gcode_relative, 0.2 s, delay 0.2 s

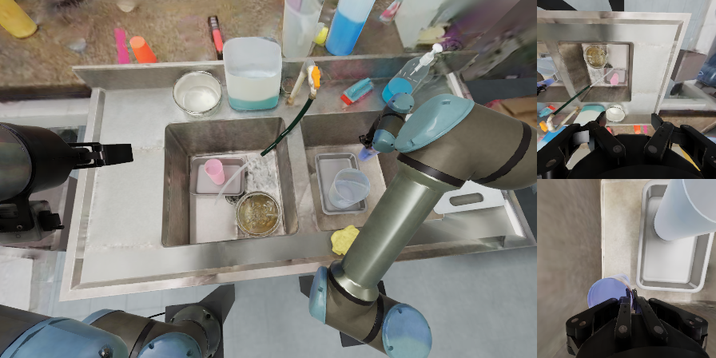R 617 -491 142, -1 -9 -100, 0 100 -9, 7. L 379 303 712, 46 1 -89, 2 100 2, 88. Camera 188 57 1087, 31 -8 -95, -10 -99 5

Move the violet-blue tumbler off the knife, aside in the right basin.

T1 G91 G1 X-0.4 Y-0.2 Z0.1 A0.0 B0.0 C0.0 S31.5
